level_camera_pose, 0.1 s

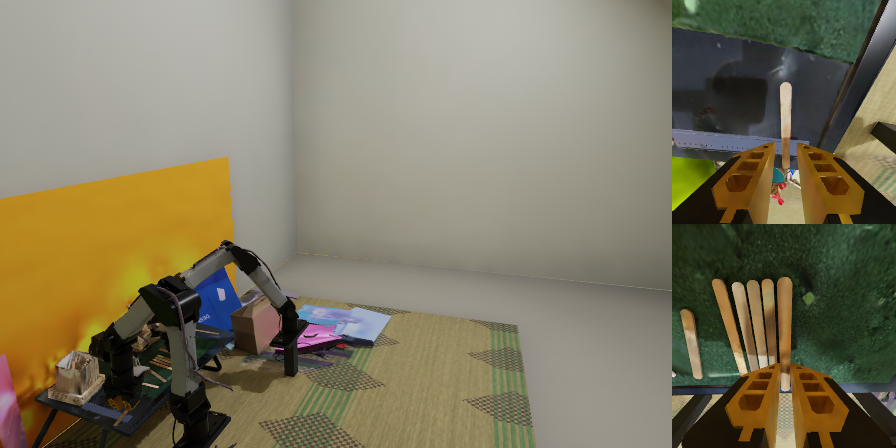R -546 815 1395, -9 99 9, 30 -6 95, 8. L -614 836 1132, -10 99 7, 99 11 -12, 20. Camera 855, 0 25 97, 100 0 0
R364704599491599509530494595008 L346709533490599507599511488020

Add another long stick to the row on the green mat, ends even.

R363705599491599509530495595005 L346710533489599507599512488020
